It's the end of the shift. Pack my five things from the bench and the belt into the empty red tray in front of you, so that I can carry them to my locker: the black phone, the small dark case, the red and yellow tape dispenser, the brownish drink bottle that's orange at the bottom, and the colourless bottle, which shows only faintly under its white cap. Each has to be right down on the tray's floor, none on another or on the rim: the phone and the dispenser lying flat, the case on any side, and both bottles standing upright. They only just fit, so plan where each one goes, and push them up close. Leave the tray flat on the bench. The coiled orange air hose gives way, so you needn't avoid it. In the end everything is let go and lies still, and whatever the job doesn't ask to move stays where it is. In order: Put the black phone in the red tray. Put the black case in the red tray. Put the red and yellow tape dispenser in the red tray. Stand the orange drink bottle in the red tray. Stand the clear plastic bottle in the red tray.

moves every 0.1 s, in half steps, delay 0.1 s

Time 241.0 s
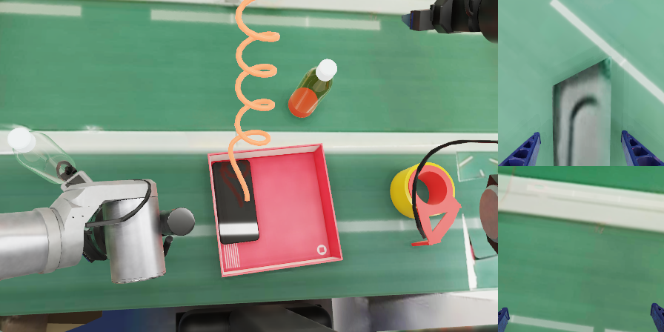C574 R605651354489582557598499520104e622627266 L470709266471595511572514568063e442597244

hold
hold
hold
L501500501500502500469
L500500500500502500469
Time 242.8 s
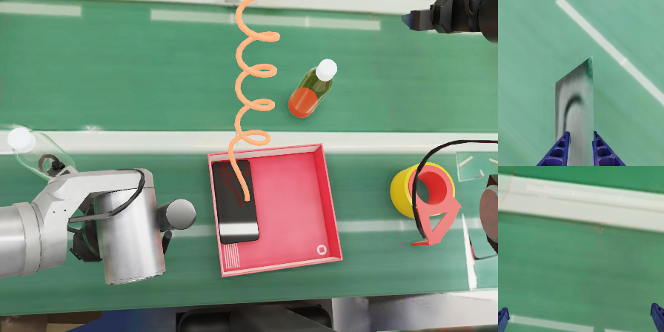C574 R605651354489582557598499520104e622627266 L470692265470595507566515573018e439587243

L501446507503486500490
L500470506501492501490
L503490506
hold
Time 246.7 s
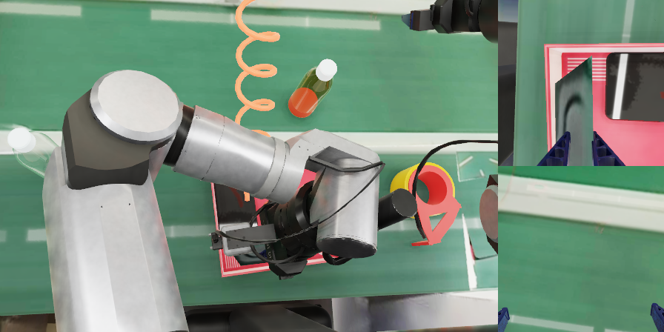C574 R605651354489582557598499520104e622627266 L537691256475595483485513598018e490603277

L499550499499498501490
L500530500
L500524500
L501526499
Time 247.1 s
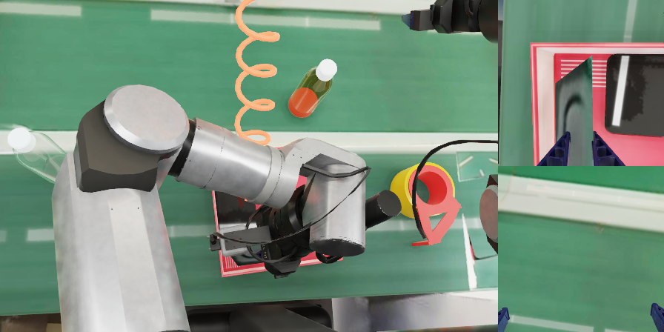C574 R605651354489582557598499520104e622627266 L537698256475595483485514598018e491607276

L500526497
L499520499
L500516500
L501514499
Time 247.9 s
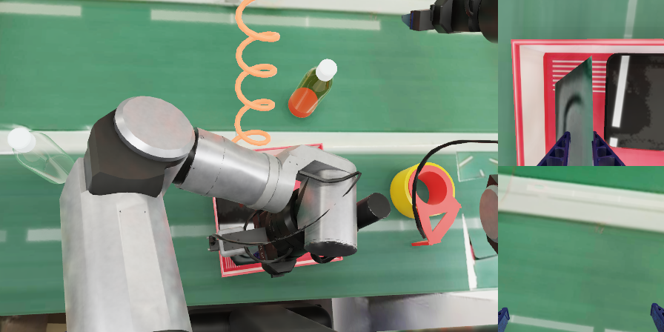C574 R605651354489582557598499520104e622627266 L537705256475595482484514598018e492611275

L501504499
L501504499
L501504499
L501504499
L501504499
L501504499
L501504499
L501504499
L501504499
L501504499
L501504499
L501504499
L501504499500500500518
L501504499500500500518
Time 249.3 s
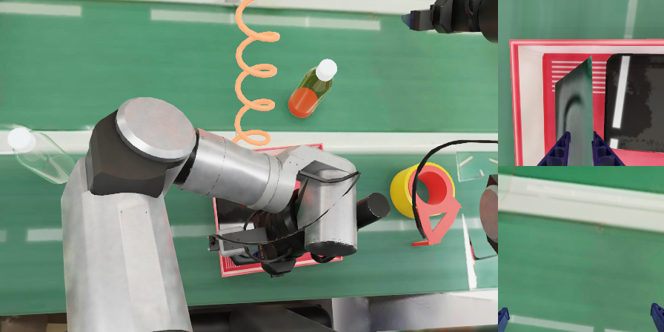C574 R605651354489582557598499520104e622627266 L537705256475595482484514598020e492611274

L501504499500500500514
hold
hold
hold
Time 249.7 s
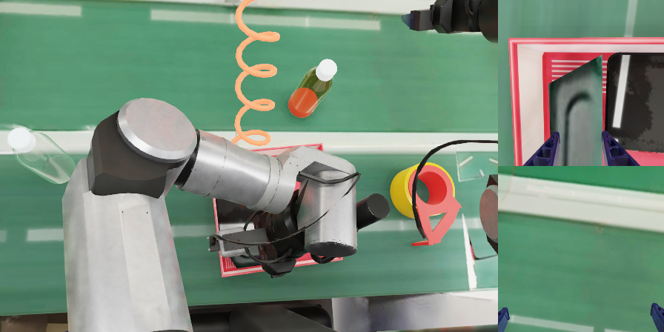C574 R605651354489582557598499520104e622627266 L537705256475595482484514598034e492611275

hold
L500480500
L500458500
L499430504501500499506
L497414506501500499506
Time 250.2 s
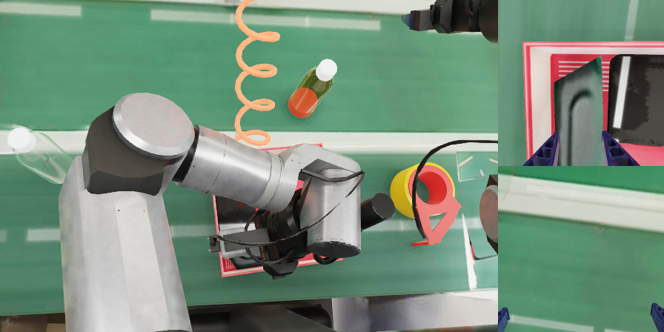C574 R605651354489582557598499520104e622627266 L536698255474595482484514598037e491607276

L497410506501502499514
L496410507501502499512
L496424507501500499515
L497442508501500499510
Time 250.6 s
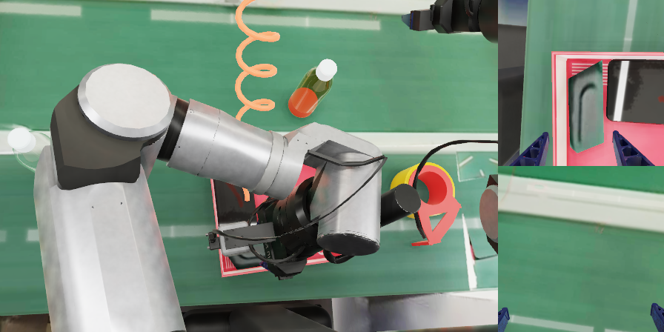C574 R605651354489582557598499520104e622627266 L535681256475595482484514598054e488599278

L497470506500502500505e499468507
L499488504e501478504
hold
hold
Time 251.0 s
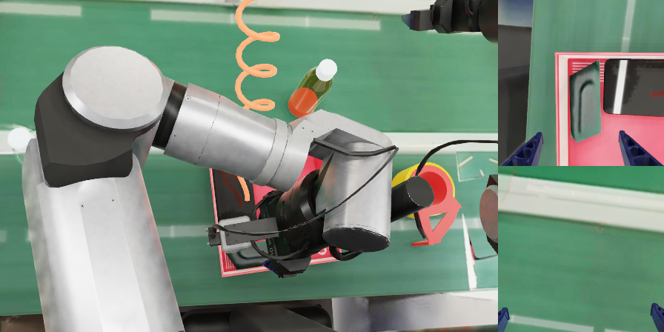C574 R605651354489582557598499520104e622627266 L535677257475595482485514598059e487594279

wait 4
L501500501e497502500
L504500501499500496500e493504499
L508498503497502491500e486508494
L513496504496504487500e479512493
L515494507494506486500e476516490
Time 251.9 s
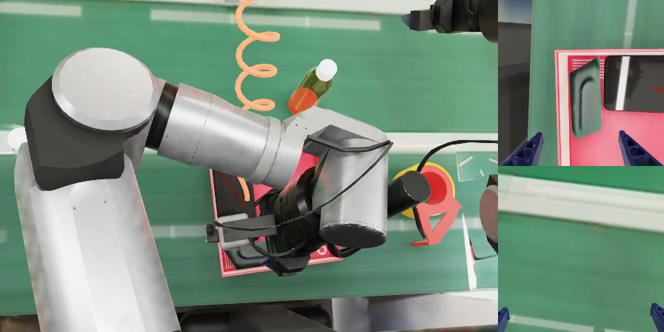C574 R605651354489582557598499520104e622627266 L536676257479596481488517598059e484595278

L514494511494506483500e470518487
L514492517495506480500e463520483
L513490521496508479500e459522478
L508490526497508477500e456524476
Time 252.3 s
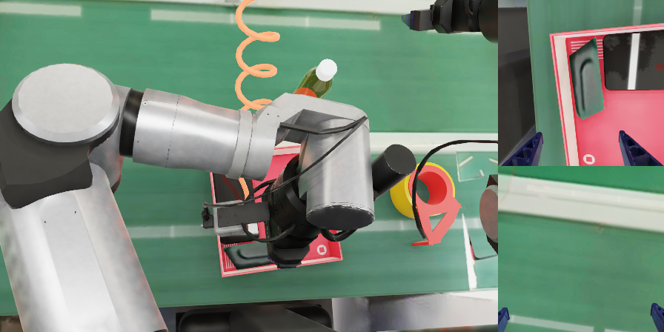C574 R605651354489582557598499520104e622627266 L539674260491597478497522598059e477599275

L500490531499508476500e451524470
L493490538502508476500e447522466
L485490542503508477500e448522461
L476490546506508477500e447520457
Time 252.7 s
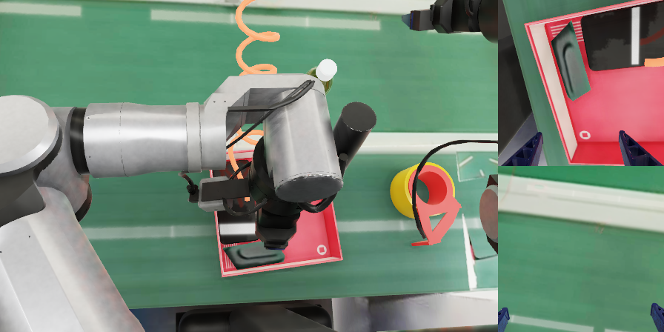C574 R605651354489582557598499520104e622627266 L537672269508598479511520597059e465603267

L461490549510508482500e445516453
L450490552513510485500e444512449
L439492549514512486500e445508444
L426492550517510489500e444504440
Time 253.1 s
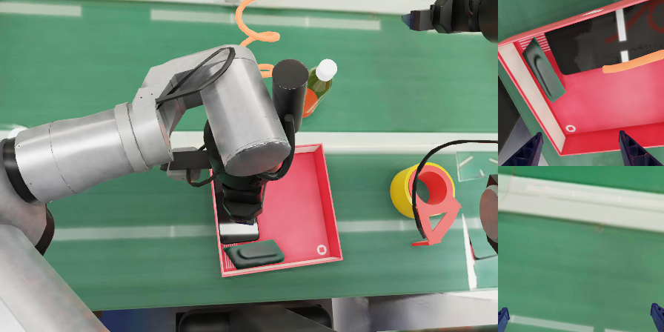C574 R605651354489582557598499520104e622627266 L527670278517598486521510597059e455605258

L416492546518510493500e448500439
L409492542520512497500e452494440
L399490537518514502500e457488442
L395488533520516506500e459484442
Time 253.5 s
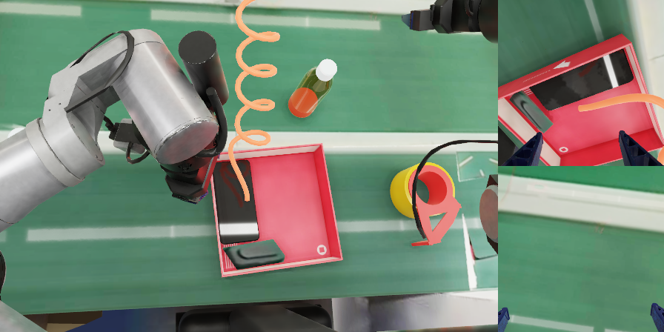C574 R605651354489582557598499520104e622627266 L506668287518598500534494594059e444603244

L389486527518516510500e464478443
L388482520517518514500e467474446
L388478517517520517500e471472447
L392476510514522517500e475470452
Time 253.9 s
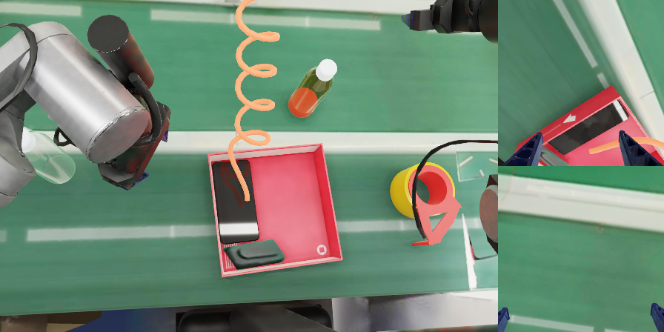C574 R605651354489582557598499520104e622627266 L486664291510599509548487587059e438599235

L398472508513522518500e478468455
L404470505511520520500e482466459
L409470502508520520500e485466465
L419468501507522521500e488468470
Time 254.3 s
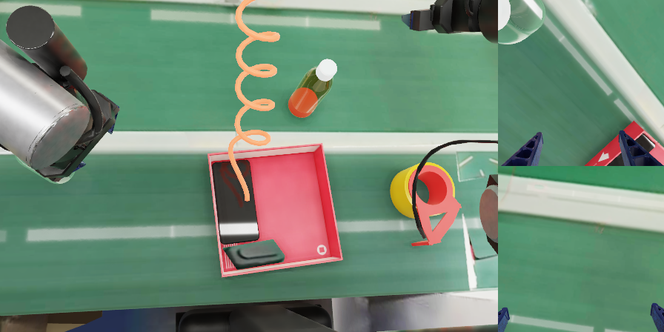C574 R605651354489582557598499520104e622627266 L466658292498599516564489576059e434592227

L428468501505520520500e492470474
L438470499504518518500e493472479
L446474500503516517500e494474483
L458476500501514513500e496478487
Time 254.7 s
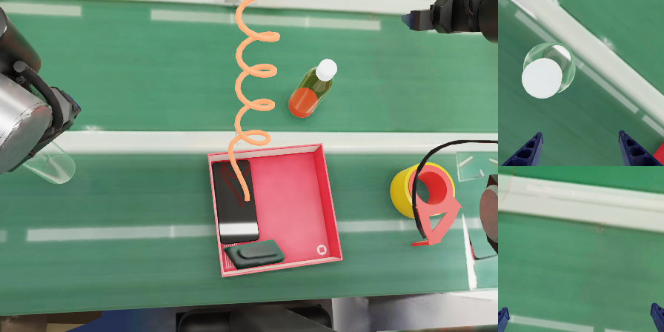C574 R605651354489582557598499520104e622627266 L452652292487597521577497564059e432586222

L469480500501512510500e499484490
L477486500500508508500e499488493
L486492500500504506500e499492496
L492496500e500498497
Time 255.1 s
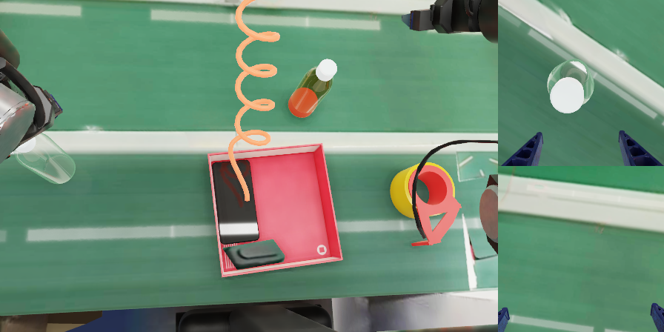C574 R605651354489582557598499520104e622627266 L449649292484596522580500560059e432584221

L494500500
hold
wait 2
R494498500e500500500
R483494500501494499500e501496504
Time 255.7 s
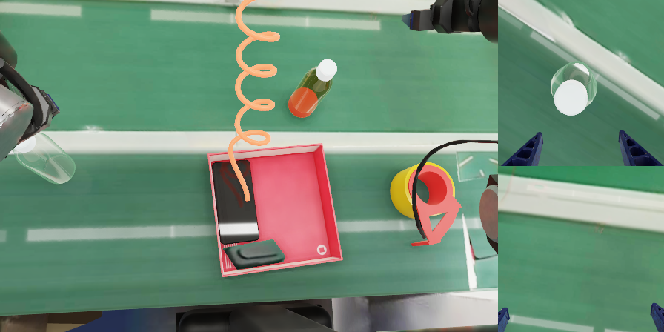C574 R604651354489582557598500520104e622627266 L448649292483596522580500560059e432583221

R465486498503486494500e503492506
R449480497504480490500e504488510
R434480490504474490500e504486513
R424484480503470486500e506484514
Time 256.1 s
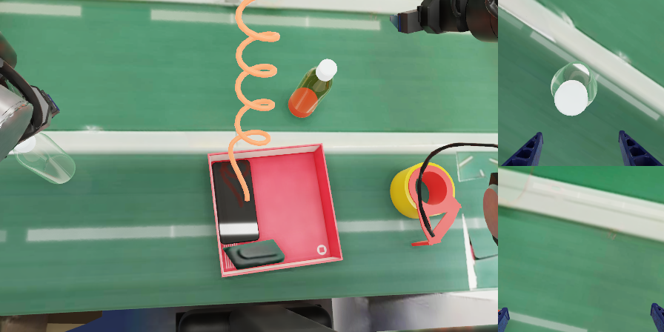C574 R594648353485581557594494533104e623625268 L448649292483596522580500560059e432583220

R418490471503468483500e507480516
R413500460500462480500e508478517
R416512446497460477500e510474518
R426526433495460474500e511474517
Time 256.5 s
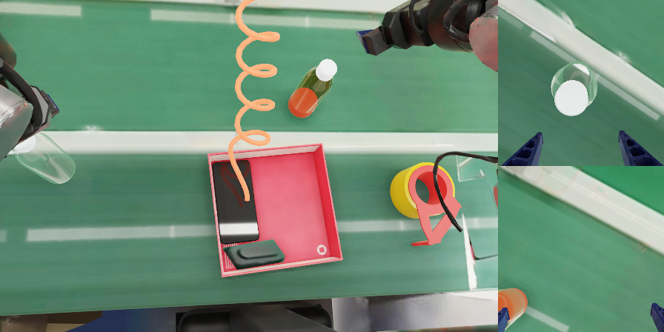C574 R577649345482584552581483556104e625621271 L448649292483596522580500560059e432584220

R441542420492458472500e513474516
R458556409489458469500e513474516
R481566401485462465500e513472516
R505574394481464463500e514470514
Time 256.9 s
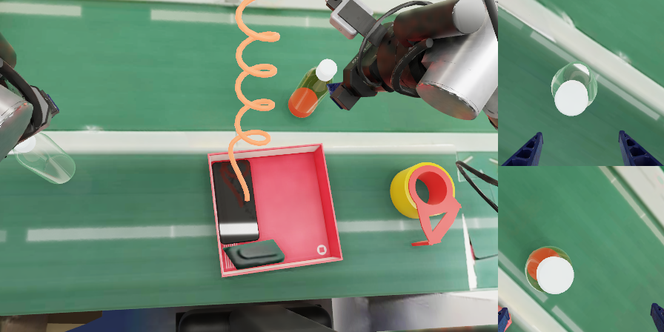C574 R568660326488591539556474579104e627615274 L448649292483596522580500560059e432584220

R532578393479466462500e517470511
R559580392476470459500e518472510
R579574392475474457500e517472509
R597564396475478457500e518472507
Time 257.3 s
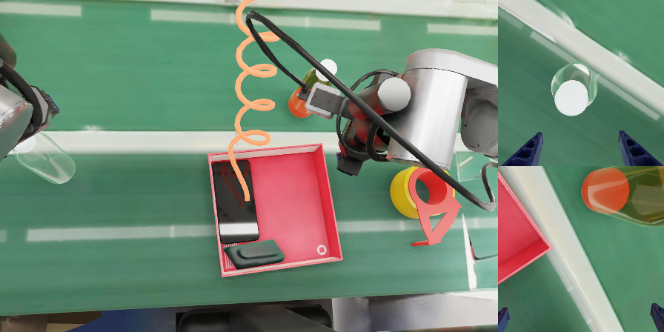C574 R578676303508597522530477593104e631610276 L448649292483596522580500560059e432584220

R610552401476482459500e520472506
R617538408476488459500e518474504
R617526413476490462500e517476503
R612514423478492466500e517478503
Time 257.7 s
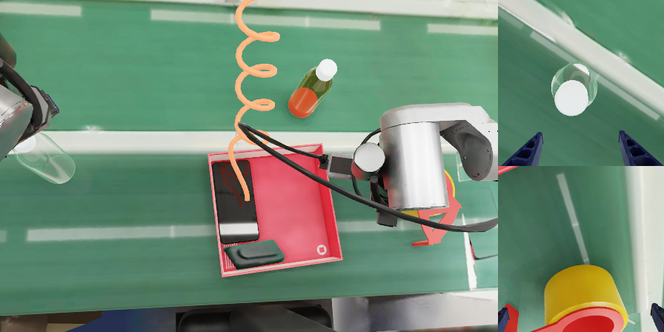C574 R604686281537593504514490598104e635604277 L448649292483596522580500560059e432584220

R605506433480496469500e516480502
R591498444485498473500e513482502
R574494455487498479500e510486502
R554492467490498484500e507490501
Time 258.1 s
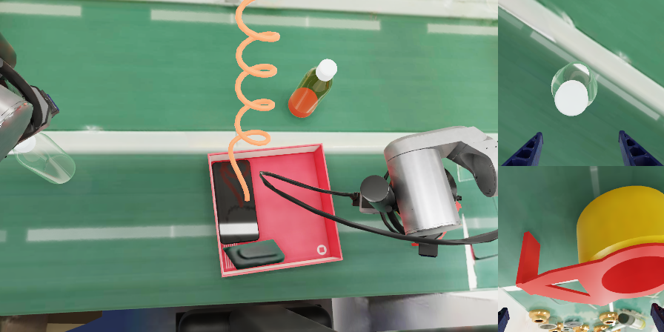C574 R620686270552585496511498599104e637601277 L448649292483596522580500560059e432584220

R531494480493500490500e503494500
R511498494e500498500
hold
hold
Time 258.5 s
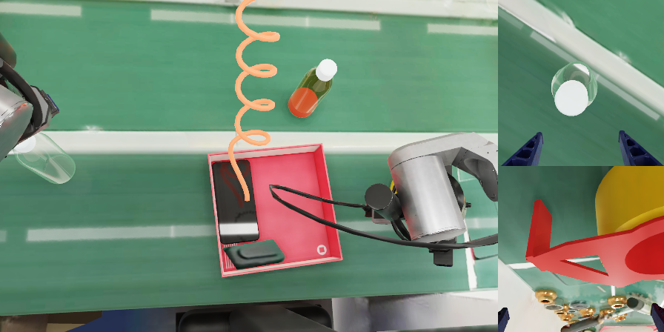C574 R624685268555583493512501599104e638600277 L448649292483596522580500560059e432584220

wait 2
R500514500
R501530499
R501542496
R501540496e474496511
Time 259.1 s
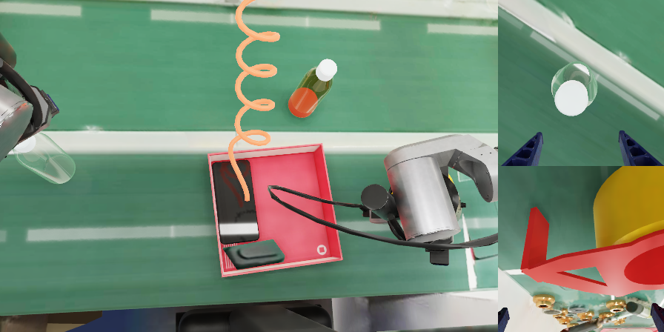C574 R624690268556583493511500599104e636601277 L448649292483596522580500560059e432584220

R500534497e473490515
R503516506
R501516501
R499518501
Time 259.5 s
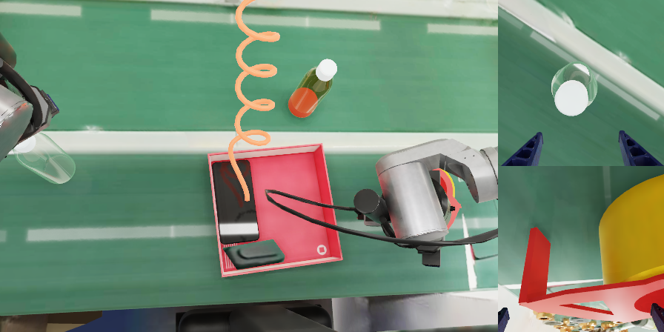C574 R624695268556583493511500599104e633602278 L448649292483596522580500560059e432584220

R500518497
R500516497
R500514497
R499510499
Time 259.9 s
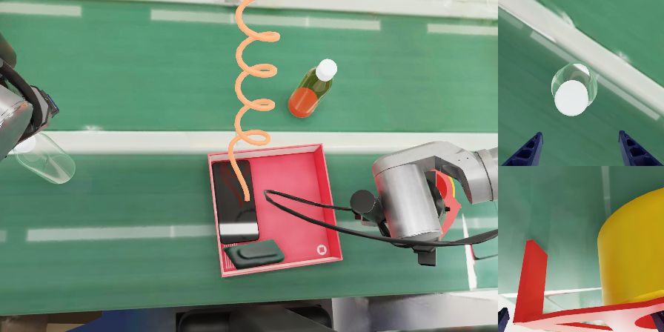C574 R624698268556583493511500599104e633603278 L448649292483596522580500560059e432584220

R499510499
R499512499
R500512497
R500506497
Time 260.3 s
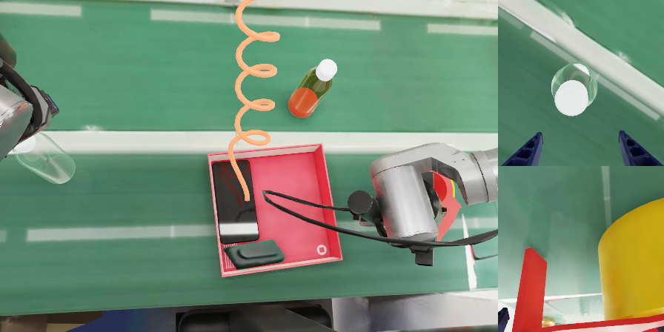C574 R624700268556583493511500599104e632604278 L448649292483596522580500560059e432584220

hold
hold
hold
R500502500500500500460
R500502500500500500460
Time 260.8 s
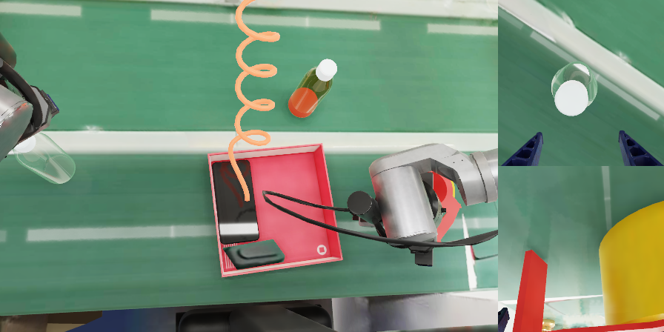C574 R624700268556583493511500599090e632605278 L448649292483596522580500560059e432584220

R500502500500500500474
R496502499501500501480
R496502499501500501481
R497502500500500500481
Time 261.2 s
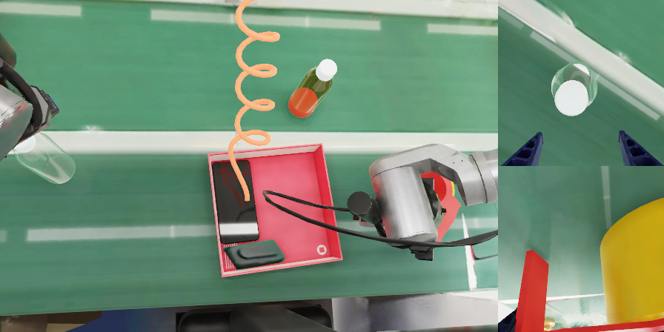C574 R625700268556582494512500599083e632605278 L448649292483596522580500560059e432584220

R497494500
R497488500
R494470503
R494456506
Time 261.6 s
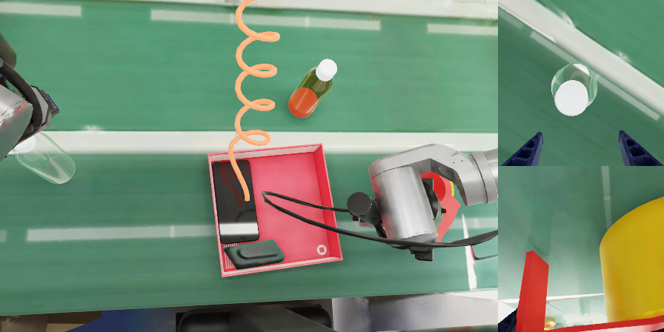C574 R624698267556583493511501599082e632603278 L448649292483596522580500560059e432584220

R491440514503506500490
R487430515503510500490
R486426520503518500490e494432520
R486428517501524499490e490424521
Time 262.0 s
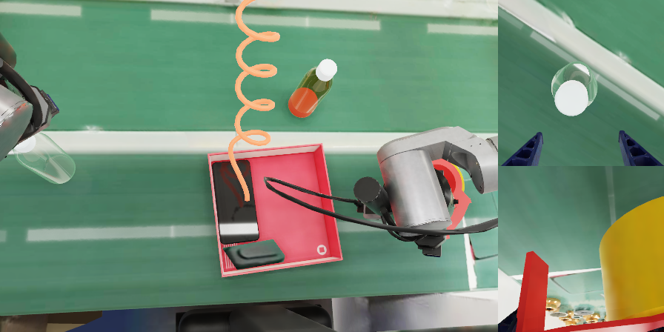C574 R620685268554583488519502598082e633596280 L448649292483596522580500560059e432584220

R491438520504522499490
R493452515504520499490
R498472510501510499490
R501490507e493480504
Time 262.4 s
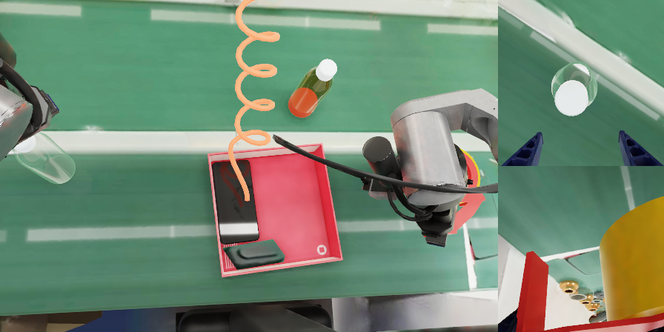C574 R618676271552583482531501595082e633587282 L448649292483596522580500560059e432584220

R504496501e493484504
R506494503
R504496501
R504496501
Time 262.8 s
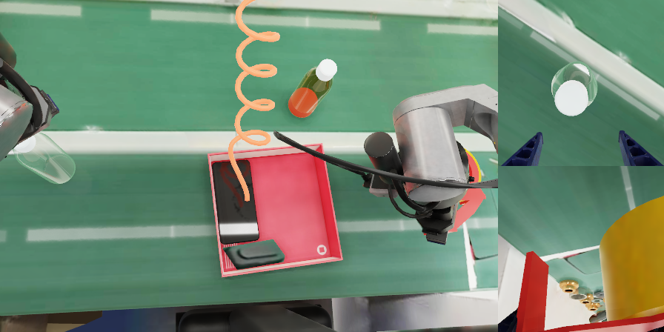C574 R619676271553583482531501595082e632585283 L448649292483596522580500560059e432584220

hold
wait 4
R497502497500504500490e499500501
R487506493503512503490e499502501
R475512488506522506490e500502500
